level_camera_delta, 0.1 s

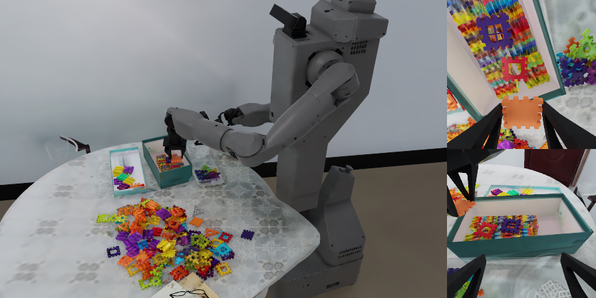R -140 1168 1801, -88 37 -31, -33 0 94, 89. L -213 1171 1651, 1 100 5, 100 -1 2, 47. Camera 1309, 0 56 83, 100 0 0

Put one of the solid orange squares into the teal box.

L486513526499500501489
